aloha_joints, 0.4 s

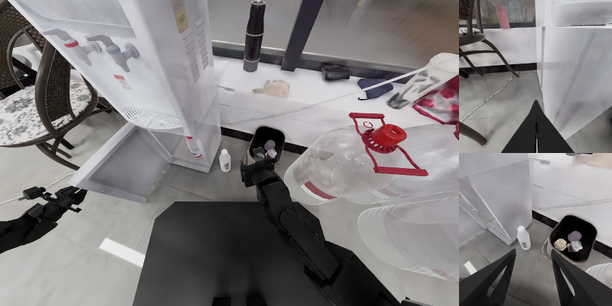R joints 11 12 39 -118 3 -23 43, 433 -48 342, 83 26 -50, 30 -95 0, 59. L joints -26 -63 -8 54 37 -39 51, 364 577 293, 91 -35 -22, -36 -93 -1, 0. Torso joints 319. Base. Camera 218 24 782, 50 1 -87, 0 -100 0
[-0.448, -1.097, -0.147, 0.937, 0.647, -0.685, 0.884, 0.00, 0.187, 0.209, 0.679, -2.057, 0.047, -0.402, 0.752, 0.59, 0.319, 0.000, 0.000, 0.000]

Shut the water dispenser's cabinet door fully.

[-0.723, -1.073, 0.009, 1.319, 0.746, -0.429, 0.696, 0.00, 0.187, 0.209, 0.679, -2.057, 0.047, -0.402, 0.752, 0.60, 0.319, 0.000, 0.000, -0.003]
